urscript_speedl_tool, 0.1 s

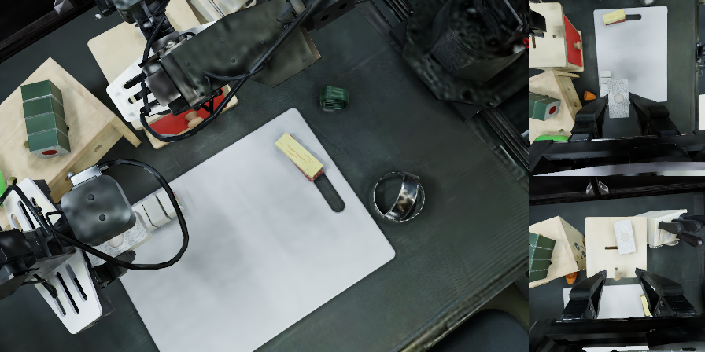R -121 550 254, -25 87 42, 85 0 52, 54. L -180 542 44, 36 90 23, 53 1 -85, 36. Camera 705, -2 98 22, 100 2 0

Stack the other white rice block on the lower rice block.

speedl(in_tool([-0.255, -0.023, 0.016, -0.03, 0.75, 0.05]), a=5) # right
rq_move(29) # right
speedl(in_tool([-0.015, -0.024, -0.034, -0.02, -0.01, -0.03]), a=5) # left
rq_move(158) # left
